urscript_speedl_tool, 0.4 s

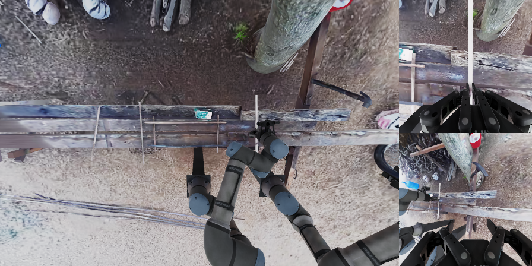R 828 747 -326, -38 87 31, 93 36 12, 87. L 346 1062 -213, -1 100 7, 100 0 9, 11. Camera 1147, 1 98 -21, 100 -1 0

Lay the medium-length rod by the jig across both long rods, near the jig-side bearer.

speedl(in_tool([0.000, 0.000, 0.000, 0.00, 0.00, 0.00]), a=5) # right
rq_move(0) # right
speedl(in_tool([0.003, -0.006, 0.000, 0.00, 0.00, 0.00]), a=5) # left
rq_move(254) # left
